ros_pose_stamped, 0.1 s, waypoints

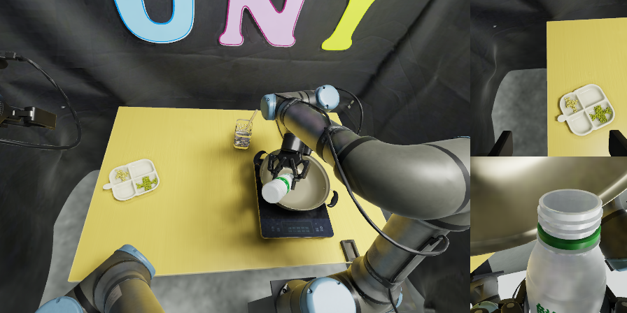R 335 -262 198, -84 29 -45, -49 -75 44, 62. L 375 372 432, 50 3 -87, 0 -100 -4, 87. Camera 0 0 854, 56 -14 -82, -8 -99 12
right_pose: {position: {x: 0.3353, y: -0.2624, z: 0.1978}, orientation: {x: 0.778, y: -0.349, z: -0.520, w: 0.047}}
right_gripper: {position: 0.0619}
left_pose: {position: {x: 0.3746, y: 0.3720, z: 0.4324}, orientation: {x: -0.966, y: 0.007, z: -0.257, w: 0.019}}
left_gripper: {position: 0.0870}

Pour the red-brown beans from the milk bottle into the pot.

right_pose: {position: {x: 0.3524, y: -0.2811, z: 0.2300}, orientation: {x: 0.717, y: -0.276, z: -0.640, w: -0.014}}
right_gripper: {position: 0.0217}
